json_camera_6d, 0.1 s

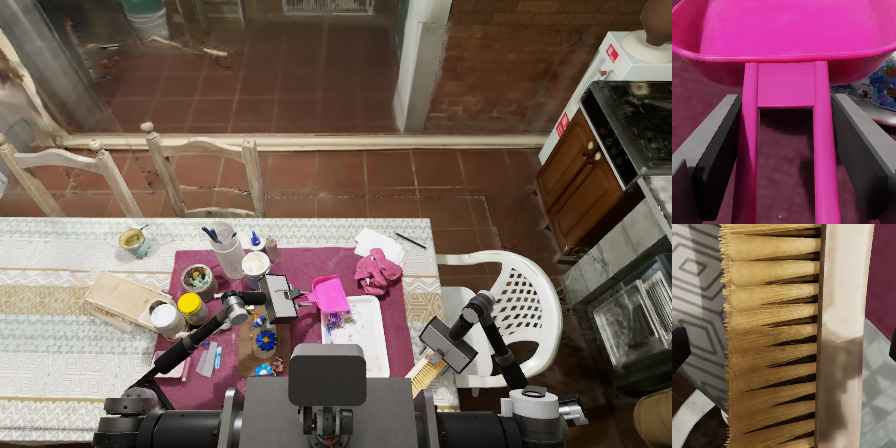R 305 435 1246, -18 68 71, -69 -60 40, 82. L -100 254 1341, 70 14 70, 32 81 -49, 32. Camera 1349, 0 -56 -83
{"right": {"position": [0.305, 0.435, 1.246], "rotation": [-0.698, 0.422, -0.579, -0.694, -0.597, 0.402], "gripper": 0.082}, "left": {"position": [-0.100, 0.254, 1.341], "rotation": [0.639, -0.565, -0.523, 0.322, 0.813, -0.485], "gripper": 0.032}}

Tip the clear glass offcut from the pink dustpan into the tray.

{"right": {"position": [0.304, 0.423, 1.238], "rotation": [-0.697, 0.424, -0.579, -0.693, -0.605, 0.391], "gripper": 0.082}, "left": {"position": [-0.102, 0.250, 1.347], "rotation": [0.614, -0.594, -0.520, 0.373, 0.799, -0.472], "gripper": 0.022}}
